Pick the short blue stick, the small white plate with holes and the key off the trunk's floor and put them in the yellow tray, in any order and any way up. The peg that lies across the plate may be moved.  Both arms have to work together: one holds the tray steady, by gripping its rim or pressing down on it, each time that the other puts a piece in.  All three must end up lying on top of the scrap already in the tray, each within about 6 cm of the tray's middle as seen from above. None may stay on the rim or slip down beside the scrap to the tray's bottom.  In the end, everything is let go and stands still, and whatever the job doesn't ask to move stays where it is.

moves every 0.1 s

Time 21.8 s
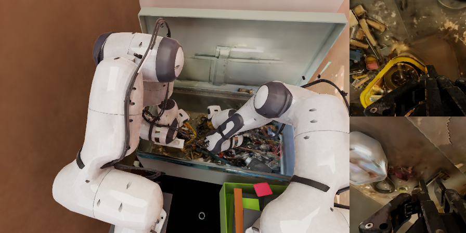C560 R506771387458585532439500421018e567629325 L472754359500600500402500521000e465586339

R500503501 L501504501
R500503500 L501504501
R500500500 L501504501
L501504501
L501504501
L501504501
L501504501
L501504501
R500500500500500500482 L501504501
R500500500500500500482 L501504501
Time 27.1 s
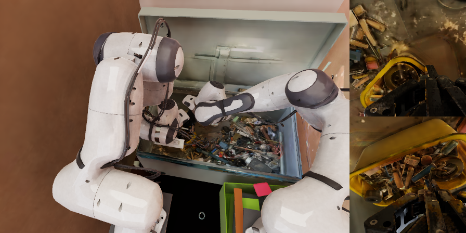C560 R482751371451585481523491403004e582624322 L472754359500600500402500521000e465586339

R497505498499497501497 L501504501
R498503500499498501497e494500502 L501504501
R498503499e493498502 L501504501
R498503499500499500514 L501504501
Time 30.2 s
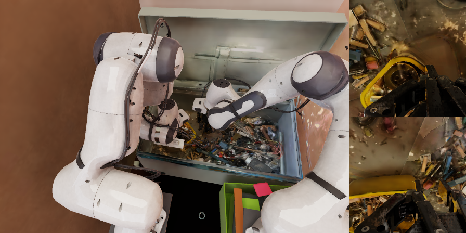C560 R511751368481597488549499413031e580604321 L472754359500600500402500521000e465586339

R525517502506493492500 L501504501
R515518502505494493500 L501504501
R510519501505494493500 L501504501
R506520501505495494500 L501504501
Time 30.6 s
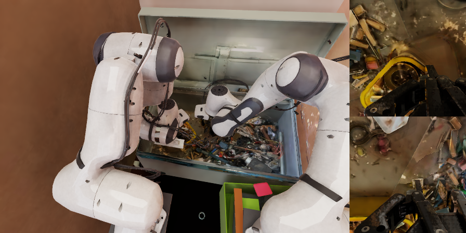C560 R517758368492599493557499418031e573604323 L472754359500600500402500521000e465586339

R503515502504496495500 L501504501
R503508502503498498500 L501504501
R500507501502498498500 L501504501
R498508500502498498500 L501504501
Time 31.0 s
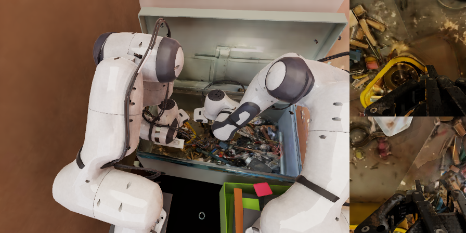C560 R518762369496600497560500420031e568606324 L472754359500600500402500521000e465586339

R496509500501498497500 L501504501
R495508501502498498500 L501504501
R498507501 L501504501
R498508500502499498500 L501504501
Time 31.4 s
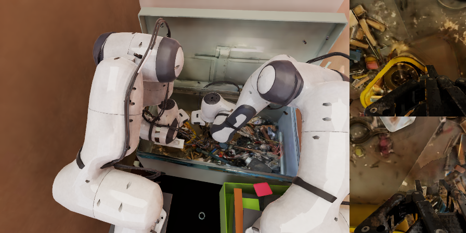C560 R517765369499600499561500421030e564607324 L472754359500600500402500521000e465586339

R498506500 L501504501
R497503501 L501504501
L501504501
R502501501 L501504501
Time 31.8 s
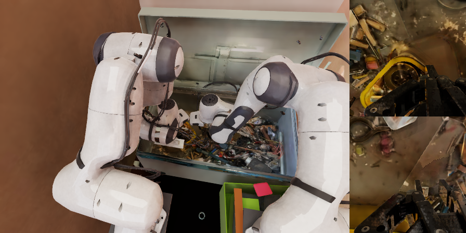C560 R516766369500600500562500421030e562608325 L472754359500600500402500521000e465586339

L501504501
L501504501
L501504501
L501504501
L501504501
L501504501
L501504501
L501504501
R498502499 L501504501
R495503498 L501504501
R493504498 L501504501
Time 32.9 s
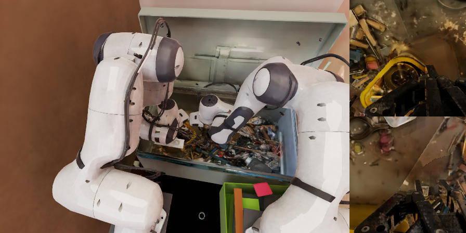C560 R515767368500600499562500422030e562609325 L472754359500600500402500521000e465586339

R496502499 L501504501
R497502500 L501504501
R497504499500501500500 L501504501
R496504499 L501504501
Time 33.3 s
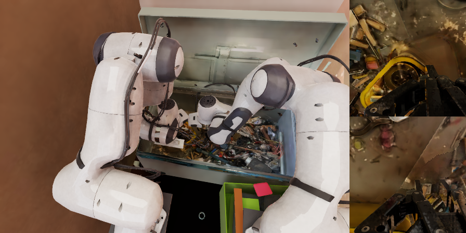C560 R513768368500600499562500421030e561610325 L472754359500600500402500521000e465586339

R495504499 L501504501
R496504500500501500500 L501504501
R497505499 L501504501
R498506499500501500500 L501504501
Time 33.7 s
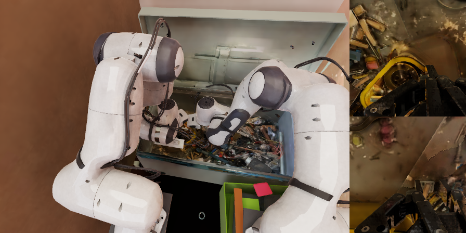C560 R512770367499600499561499421030e560612325 L472754359500600500402500521000e465586339

R500505500 L501504501
R500505501 L501504501
R500505501 L501504501
R500504501 L501504501
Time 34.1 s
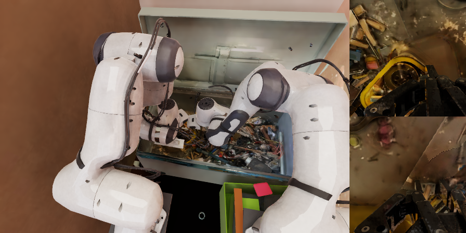C560 R512772368500600499561499420030e559613326 L472754359500600500402500521000e465586339

R500503500 L501504501
R499502500 L501504501
R499503500 L501504501
R500503501 L501504501
R500504500 L501504501
R500500500 L501504501
L501504501
L501504501
L500504501
L501504501
L501504501
